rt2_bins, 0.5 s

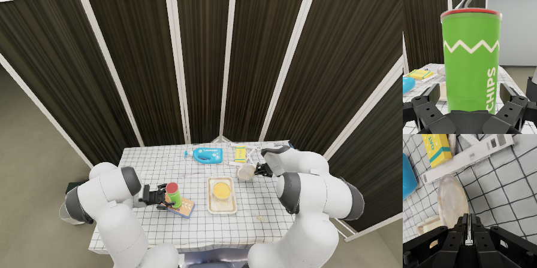R 534 -313 110, 23 45 -86, -40 -77 -50, 4. L 365 204 157, 13 -99 0, -99 -13 0, 85. Camera -84 26 1127, 69 2 -72, 0 -100 -2

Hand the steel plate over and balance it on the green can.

0 121 143 152 133 125 132 255 123 166 142 129 129 128 1
